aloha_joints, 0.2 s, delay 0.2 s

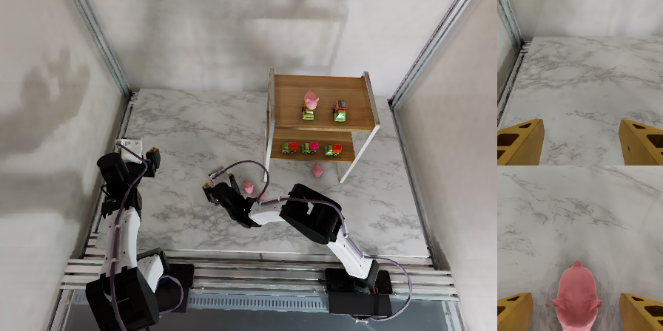R joints 64 132 73 28 28 15, 324 161 26, 76 45 -47, 52 -86 1, 59. L joints 22 56 31 2 20 9, 336 369 212, 93 -2 -36, -2 -100 0, 49. Camera -127 47 978, 48 0 -88, 3 -100 2
[0.384, 0.985, 0.549, 0.041, 0.351, 0.163, 0.53, 1.124, 2.312, 1.268, 0.488, 0.491, 0.270, 0.64]

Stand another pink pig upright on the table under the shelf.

[0.384, 0.985, 0.549, 0.041, 0.351, 0.163, 0.54, 1.109, 2.373, 1.285, 0.562, 0.485, 0.257, 0.64]
